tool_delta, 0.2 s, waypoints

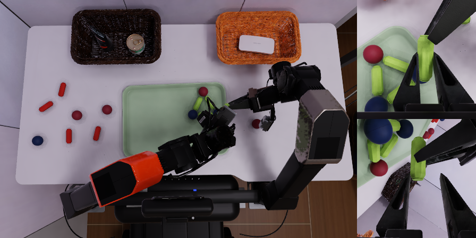R 174 762 160, -91 37 -18, -24 -83 -50, 35. L 151 780 144, 45 52 73, 81 9 -57, 17. Camera 874, 0 99 15, 100 0 0

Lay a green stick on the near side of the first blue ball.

R500499485501500498501 L492500491500499500483
